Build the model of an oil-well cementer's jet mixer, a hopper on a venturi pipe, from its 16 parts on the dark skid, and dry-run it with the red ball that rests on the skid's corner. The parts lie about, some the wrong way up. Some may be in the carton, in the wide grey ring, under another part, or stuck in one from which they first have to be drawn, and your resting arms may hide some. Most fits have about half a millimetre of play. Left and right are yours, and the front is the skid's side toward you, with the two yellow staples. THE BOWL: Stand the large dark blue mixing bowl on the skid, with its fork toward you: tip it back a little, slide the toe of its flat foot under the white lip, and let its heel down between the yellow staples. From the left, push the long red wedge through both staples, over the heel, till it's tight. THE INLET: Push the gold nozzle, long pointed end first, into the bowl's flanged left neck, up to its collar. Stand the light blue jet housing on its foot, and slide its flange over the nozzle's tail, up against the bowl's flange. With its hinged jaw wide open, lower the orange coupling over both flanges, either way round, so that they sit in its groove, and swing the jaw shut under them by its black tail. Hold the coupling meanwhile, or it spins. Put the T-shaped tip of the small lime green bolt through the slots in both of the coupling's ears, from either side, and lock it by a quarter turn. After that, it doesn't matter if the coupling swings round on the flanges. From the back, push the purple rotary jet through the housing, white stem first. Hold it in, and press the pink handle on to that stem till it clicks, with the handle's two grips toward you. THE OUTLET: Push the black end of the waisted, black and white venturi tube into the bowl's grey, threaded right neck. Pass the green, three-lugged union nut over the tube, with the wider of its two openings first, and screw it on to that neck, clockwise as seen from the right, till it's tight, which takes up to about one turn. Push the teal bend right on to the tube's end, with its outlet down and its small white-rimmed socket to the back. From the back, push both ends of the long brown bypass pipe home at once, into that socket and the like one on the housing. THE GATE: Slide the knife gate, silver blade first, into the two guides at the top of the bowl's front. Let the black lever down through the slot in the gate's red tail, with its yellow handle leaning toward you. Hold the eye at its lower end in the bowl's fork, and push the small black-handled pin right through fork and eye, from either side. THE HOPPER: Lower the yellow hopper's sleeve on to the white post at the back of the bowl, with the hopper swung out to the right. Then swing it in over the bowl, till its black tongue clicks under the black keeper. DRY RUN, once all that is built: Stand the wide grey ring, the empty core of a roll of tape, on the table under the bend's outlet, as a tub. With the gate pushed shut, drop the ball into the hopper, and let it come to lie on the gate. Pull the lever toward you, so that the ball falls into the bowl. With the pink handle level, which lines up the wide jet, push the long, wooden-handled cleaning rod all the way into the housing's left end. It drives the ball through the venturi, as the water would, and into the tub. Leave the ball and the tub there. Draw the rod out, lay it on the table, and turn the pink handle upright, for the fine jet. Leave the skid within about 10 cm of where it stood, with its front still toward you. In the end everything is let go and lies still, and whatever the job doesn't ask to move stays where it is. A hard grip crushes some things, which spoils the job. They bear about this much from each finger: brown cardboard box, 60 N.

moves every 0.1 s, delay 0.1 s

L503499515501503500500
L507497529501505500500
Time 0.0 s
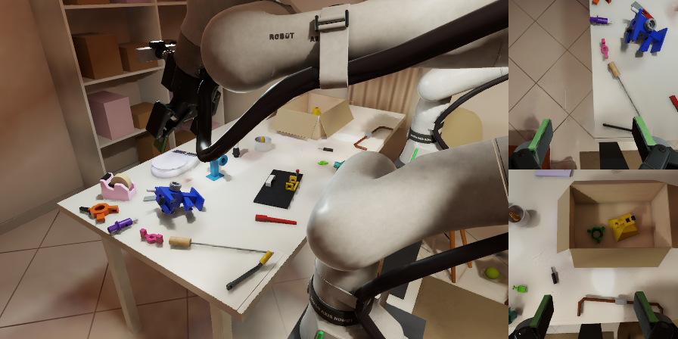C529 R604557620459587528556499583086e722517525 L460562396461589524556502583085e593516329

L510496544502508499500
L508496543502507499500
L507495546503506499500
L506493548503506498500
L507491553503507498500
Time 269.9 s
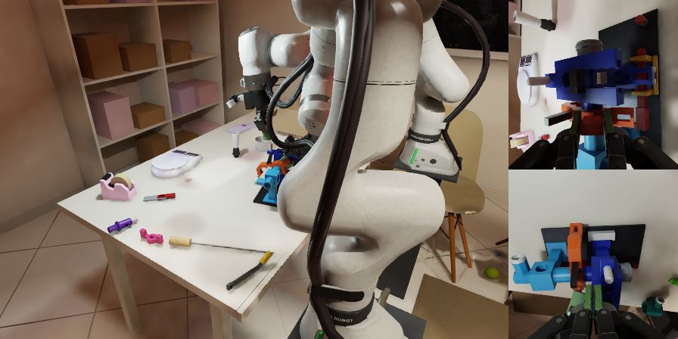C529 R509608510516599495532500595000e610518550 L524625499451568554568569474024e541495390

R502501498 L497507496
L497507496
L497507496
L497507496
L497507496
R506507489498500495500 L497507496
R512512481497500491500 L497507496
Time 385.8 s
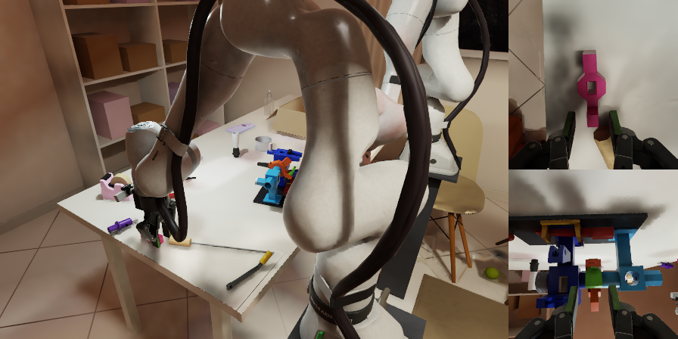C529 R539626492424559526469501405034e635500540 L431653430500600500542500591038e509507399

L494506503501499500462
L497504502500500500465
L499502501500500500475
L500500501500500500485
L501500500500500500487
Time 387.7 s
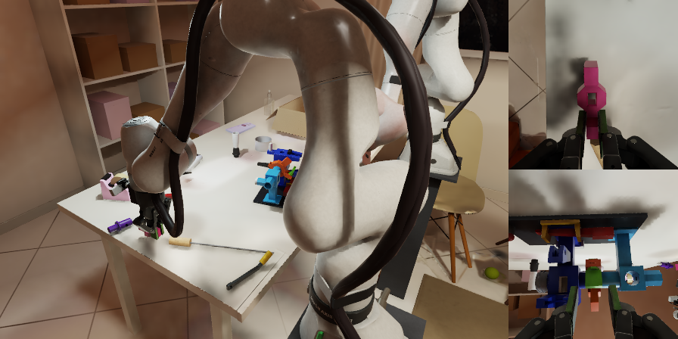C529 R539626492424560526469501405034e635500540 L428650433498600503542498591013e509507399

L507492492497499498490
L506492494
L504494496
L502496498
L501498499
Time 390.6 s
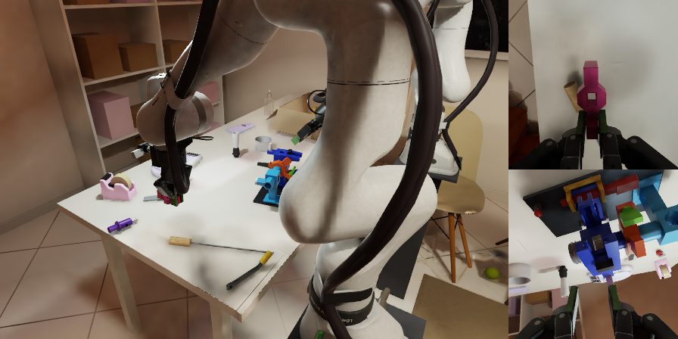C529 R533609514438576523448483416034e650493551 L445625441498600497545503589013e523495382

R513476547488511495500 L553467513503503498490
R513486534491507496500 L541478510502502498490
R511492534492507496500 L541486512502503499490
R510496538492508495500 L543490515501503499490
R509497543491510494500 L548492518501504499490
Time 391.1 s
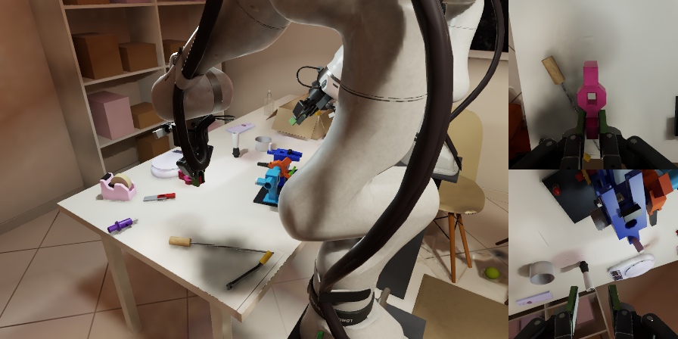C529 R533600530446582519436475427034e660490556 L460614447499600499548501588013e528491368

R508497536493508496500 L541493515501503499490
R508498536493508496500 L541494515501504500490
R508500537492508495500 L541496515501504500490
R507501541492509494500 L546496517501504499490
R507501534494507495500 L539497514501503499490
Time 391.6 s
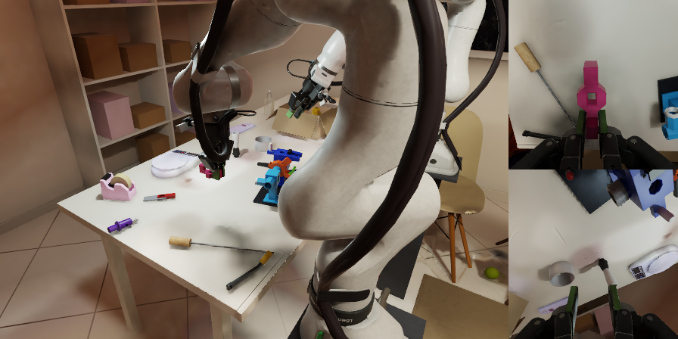C529 R533599545454587516426473438034e661490558 L474613454499600499552501585013e530490367

R507501534494508495500 L540497515501503499490
R507500535493509494500 L541497516501504499490
R506500540493511493500 L546496518501504499490
R505500533495509493500 L540496515502503499490
R504500533495509493500 L541497515502503499490
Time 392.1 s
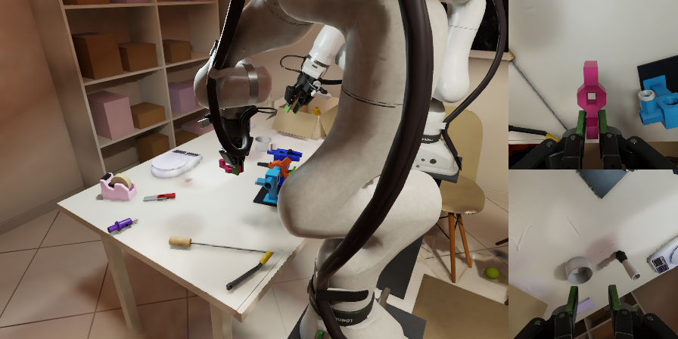C529 R532600559460591513419471449034e661490561 L486613461499600499556502583013e532490367

R503502534495510492500 L542497516501503498490
R502503539494511491500 L546497518501504498490
R501504533495509492500 L540497516501503498490
R500506534495509491500 L541498517501503498490
R499507535495510490500 L542498519501503497490
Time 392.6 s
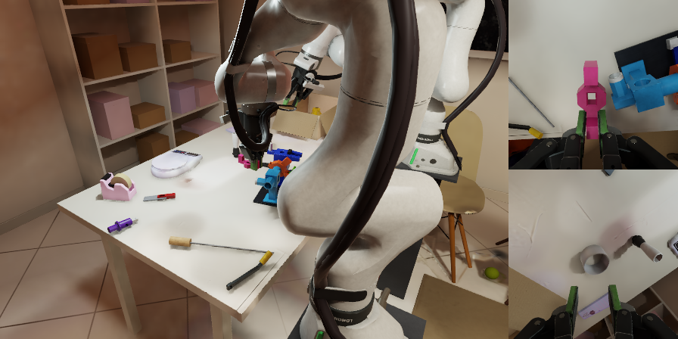C529 R532598575468594511411474464034e660490563 L501613468498600499561502580013e534490369

R499507539494511490500 L546498523501503497490
R498506532495509491500 L539498521501502497490
R498508533495509491500 L540499523501502497490
R498509533495510490500 L541500525500503497490
R498510537495511490500 L545501528500503498490
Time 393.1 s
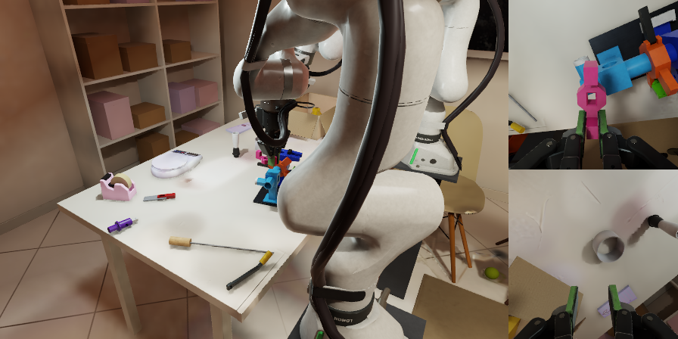C529 R531599589477597508405479477034e654491564 L514612473498600500564501576013e536490371

R498509531496509491500 L538501524500503498490
R497510532496509491500 L539501525500503498490
R498511533495510490500 L540501526499504497490
R497511537494512489500 L544500528499504497490
R497510531495510491500 L538500524499503497490
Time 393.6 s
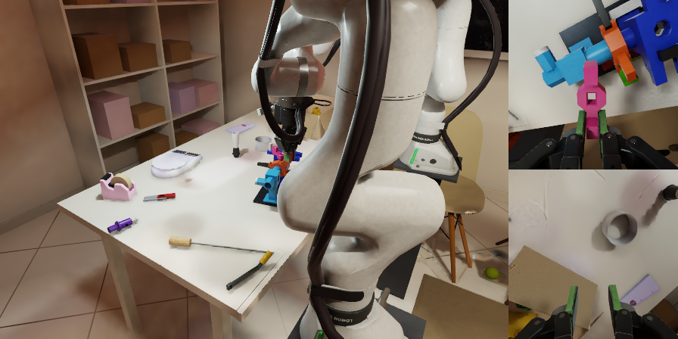C529 R530602603486599506401486492034e646493567 L527612481498600500569501573013e538491376

R496511532495510491500 L540501525499504497490
R496512533495510490500 L542501526499504497490
R496512536495511489500 L546501528499505497490
R496510530496510491500 L539501525499504497490
R496508518497506493500 L540501525499504497490
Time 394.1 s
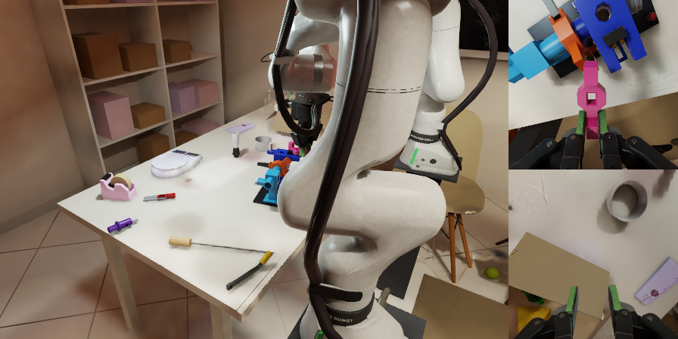C529 R530605618495600503400495505034e637497570 L540612489498600500574502568013e541492382

R498505505497504495500 L541501526499504497490
R500503496497502496500 L546501529499505497490
R501501494498501497500 L540501525499504497490
R503500494498501497500 L541506525499504497490
R503501494498501497500 L541510526499504496490
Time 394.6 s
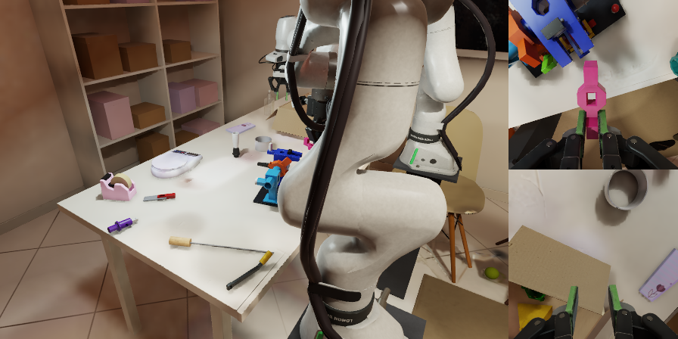C529 R528606622498600502400497509034e632500572 L553612497498600500578502562013e544495389

R502501494498501497500 L545513528499505496490
R501501496 L538512523499504496490
R500501497 L530523520499503497490
R499501498 L522533517499503497490
L518543516499502497490
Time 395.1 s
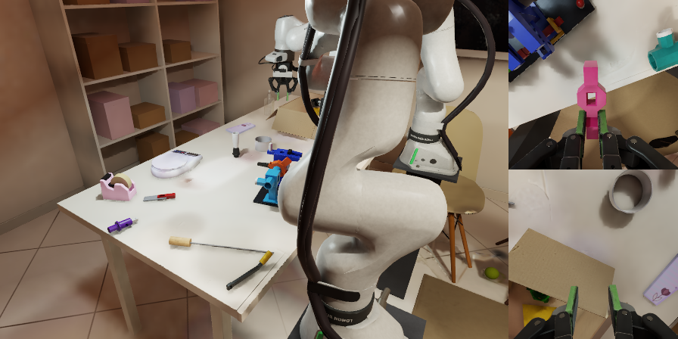C529 R529606621500600500400500509034e631500572 L564616503498600500582502558013e548498396

L516536515500502496490
L512539513501502496490
L508540511501502496490
L505543509501502496490
L505537508501502496490
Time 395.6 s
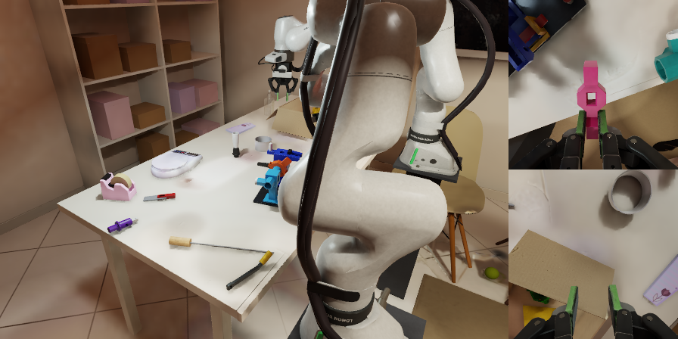C529 R529606620501600500400501510034e631501572 L566632505497600498583503556013e550504405

L504534507502502496490
L503529507502502496490
L502525507502502496490
L502522506501502496490
L502519506501502496490
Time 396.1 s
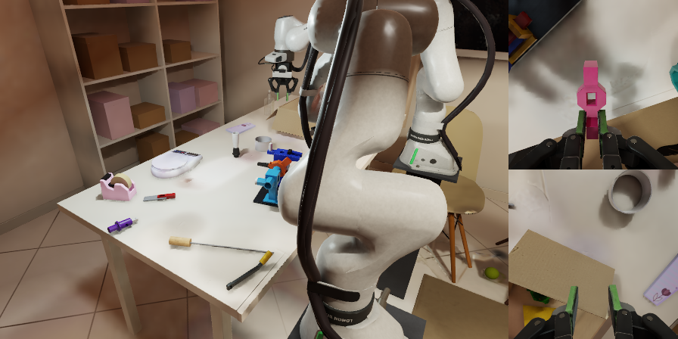C529 R529606621501600500400501510034e631501572 L565644505497600498583504556013e551509411

L502515507502502496490
L503513508502502496490
L503511507502502496490
L503511507502502496490
L503511507502502496490
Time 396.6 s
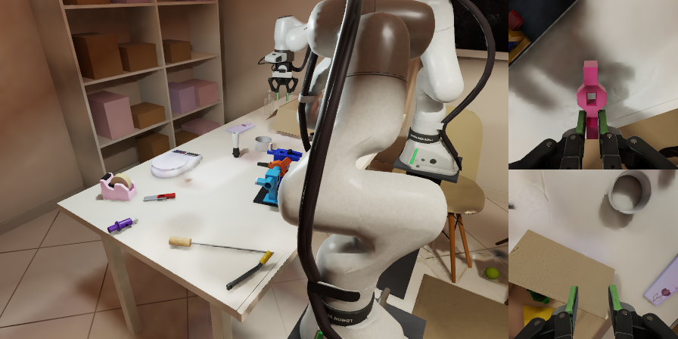C529 R529606621501600500400501510034e631501572 L565648505497600498583504555013e552511414

L503509507502502496490
L503507507501501496490
L503504507501501496490
L504502507502501496490
L504501507502502496490
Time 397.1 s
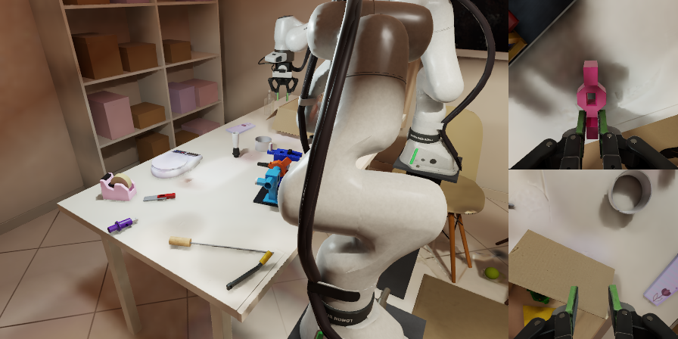C529 R529606621501600500400501510034e631501572 L565651505497600498583504555013e552512415

L504501506502502496490
L503502505501501496490
L502502503
L502502502
L502501501
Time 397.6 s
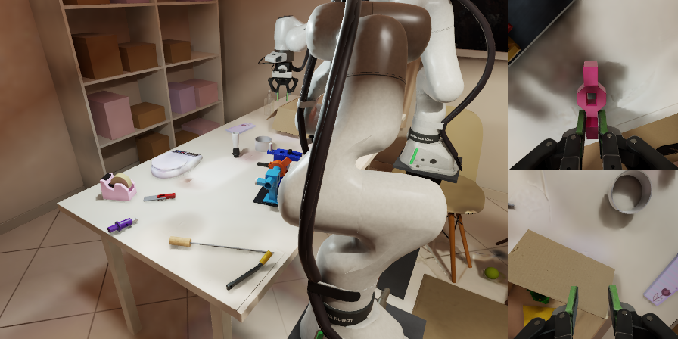C529 R529606621501600500400501510034e631501572 L565651506500600499584500554013e552513415

L503500500
L502499500
hold
hold
hold
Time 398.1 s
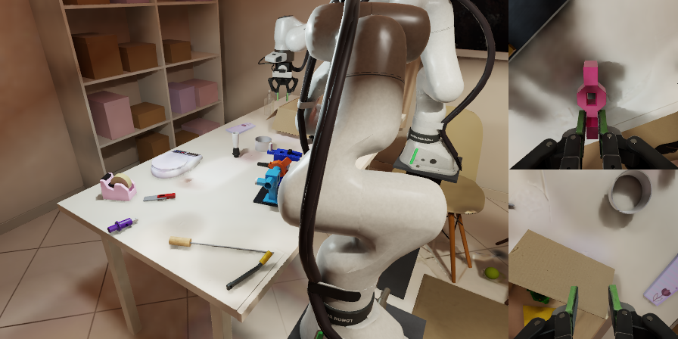C529 R529606621500600500400501510034e631501572 L566651507501600499584499554013e551513416

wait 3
L500503499
L500506499499501501490
L500506499
L500507499
L500507500
L500507501
L500507501
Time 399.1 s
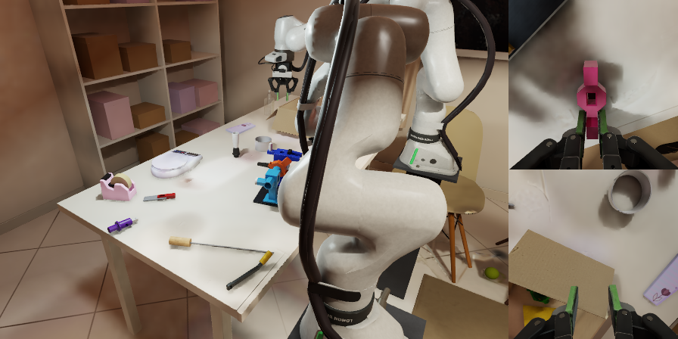C529 R529606621500600500400500510034e631501572 L565653506501600498584500554013e551514417

L500507502
L500507502
L500505502
L500504502
L500504502
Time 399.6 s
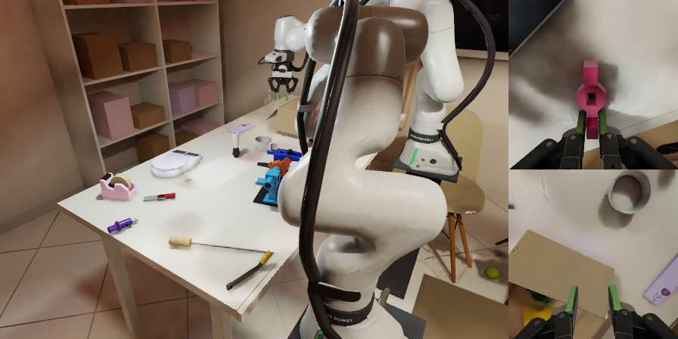C529 R529606621500600500400500510034e631501572 L565655506501600498584500554013e552515417

L500504502
L500504501
L500504501
L500504500
L500500500
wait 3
L500500500500500500518
L500500500500500500518
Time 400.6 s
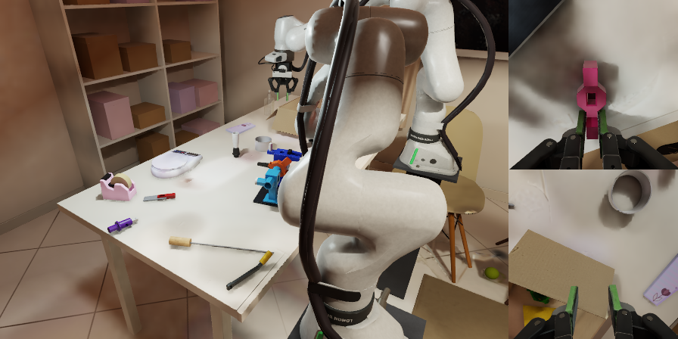C529 R529606621500600500400500510034e631501572 L565655507501600498584500554013e552515418

L500500500500500500518
L500499500500500500510
L500497500
L500496500
L500496500
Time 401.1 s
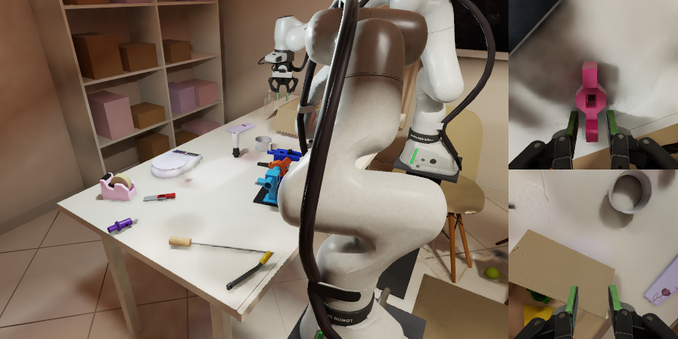C529 R529606621501600500400501510034e631501572 L566656507501600498585500553031e552515418

L499497499
L499497499
L499497498
L499497498
L499491498
L499484498
L499469498
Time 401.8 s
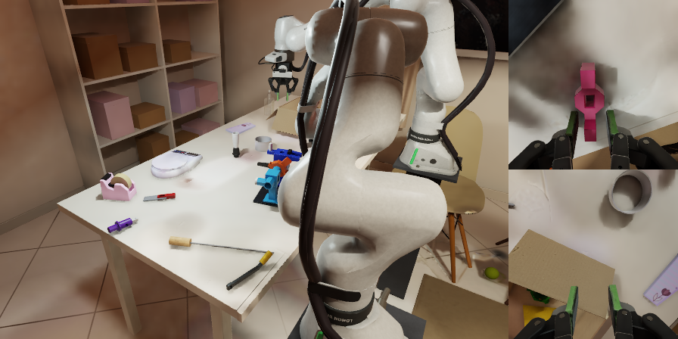C529 R529606621501600500400501510034e631501572 L566655507501600499585499553031e552515417

L498456496
L487442491499501500513
L476433486499503500513
L465429480499505500510
L458430474499506500500
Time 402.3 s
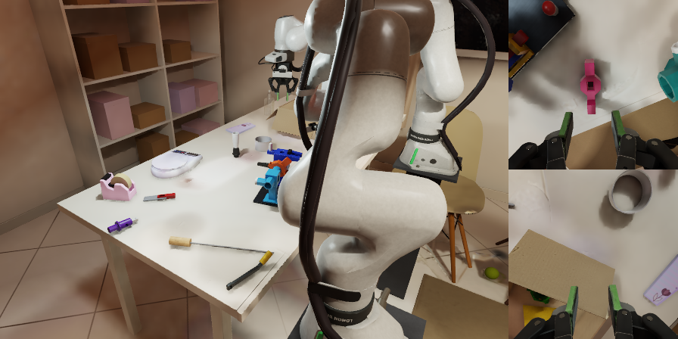C529 R529606621501600500400501510034e631501572 L563638509502600500585499552044e549508410

L448439468500508500500
L442449465500510500500
L442468464500511500500
L446483465500511500500
L451493467500511500500
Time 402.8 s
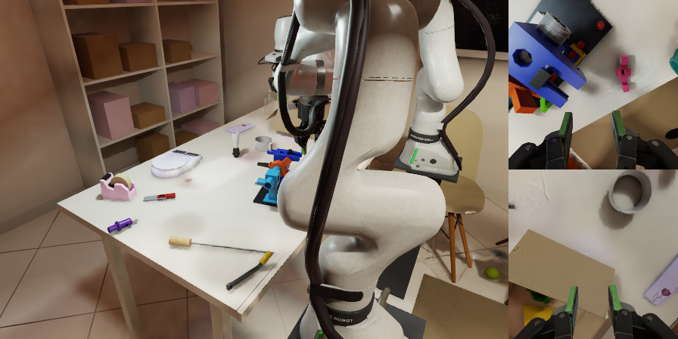C529 R529606621501600500400501510034e631501572 L544617502502600502590497542044e543498395

L466499474499508500500
L467500476500508500500
L465501478501509500500
L459501477501510500500
L465501481502507500500
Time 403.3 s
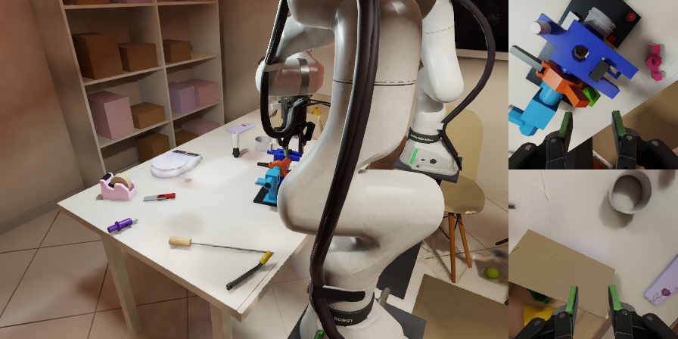C529 R529606621501600500400501510034e631501572 L529615495503600501595497531044e539495389

L464500481502507500500
L464500481502508500500
L460501479502510499500
L467501482502508499500
L466501482502507499500
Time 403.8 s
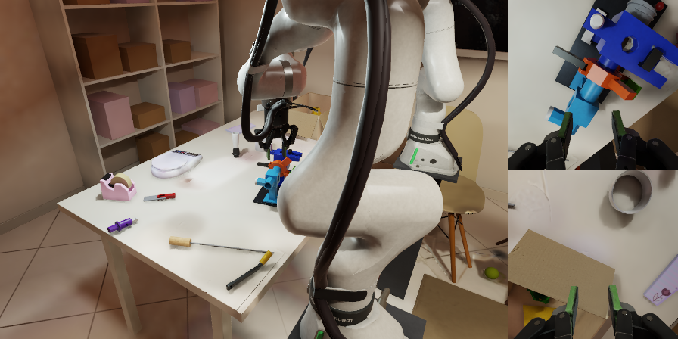C529 R529606621501600500400501510034e631501572 L516615490502600502598497522044e536494386

L466501482503508499500
L462501480503509499500
L469501483503507498500
L468501482502507498500
L467501482502508498500
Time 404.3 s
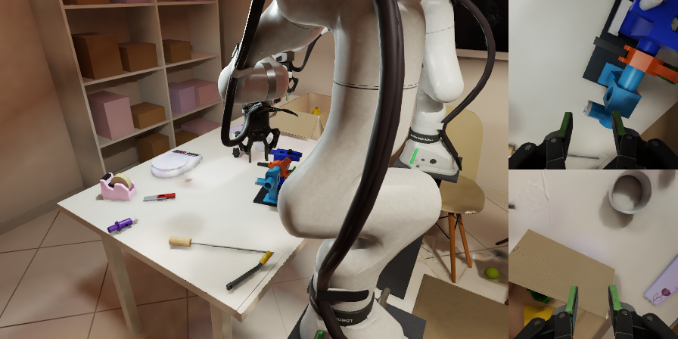C529 R529606621501600500400501510034e631501572 L501615484503600503599497511044e534493383

L462501481503509498500
L470501484502507499500
L468501484502507499500
L467501484502508499500
L462501482503509498500
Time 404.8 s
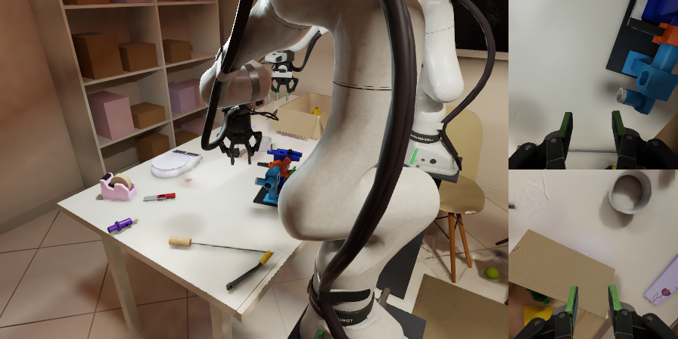C529 R529606621501600500400501510034e631501572 L487615479503600504600496501044e531493382

L469501485503507498500
L467501486502507499500
L465502487502508499500
L460502486502509499500
L466502490502507499500
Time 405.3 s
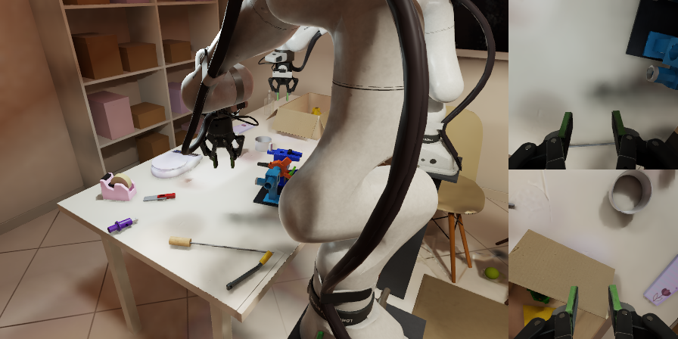C529 R529606621501600500400501510034e631501572 L473615472505600506599496488044e528493381

L463503490502507499500
L462504490501508499500
L457505488501509499500
L464506491500507499500
L463506490500508499500
